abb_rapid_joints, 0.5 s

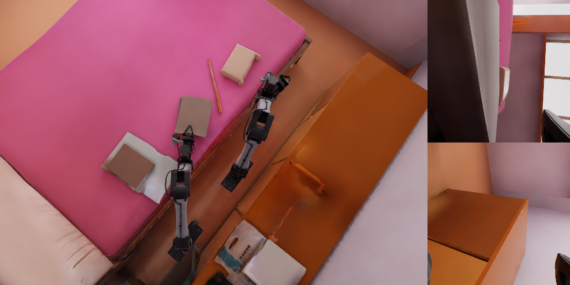R joints -72 127 77 20 28 -75, 103 -801 436, -21 -87 -44, -10 -42 90, 98. L joints -50 162 89 62 7 -89, 388 -274 298, 53 -83 -20, 11 -17 98, 63. Camera 56 -87 1728, 12 -15 -98, -79 -62 0
T_ROB_R: MoveAbsJ [-71.8,126.9,76.8,20.3,28.2,-75.0], vmax, fine, tool0;
T_ROB_R: g_MoveTo 97.6;
T_ROB_L: MoveAbsJ [-50.3,162.2,89.2,61.5,6.6,-88.8], vmax, fine, tool0;
T_ROB_L: g_MoveTo 62.5;

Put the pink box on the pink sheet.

T_ROB_R: g_MoveTo 98.2;
T_ROB_L: MoveAbsJ [-50.4,159.7,95.6,35.8,5.7,-87.1], vmax, fine, tool0;
T_ROB_L: g_MoveTo 66.1;
